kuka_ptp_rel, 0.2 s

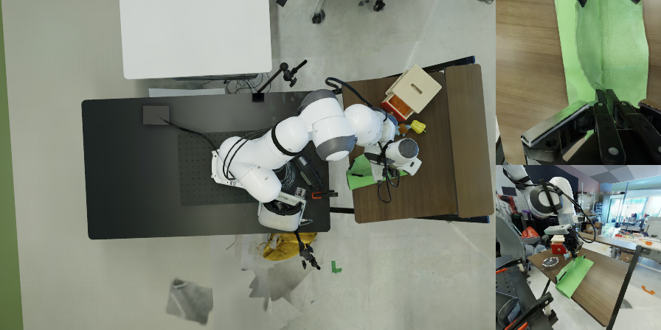R joints 42 42 -35 -122 29 159 -23, 575 14 104, 9 -18 -98, -18 96 -20, 9. Camera -6 54 1994, 0 -2 -100, 100 1 0

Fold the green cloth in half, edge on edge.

PTP_REL {A1 10.68, A2 7.27, A3 -6.48, A4 1.11, A5 -4.23, A6 -2.16, A7 10.44}
GRIP(0.0)
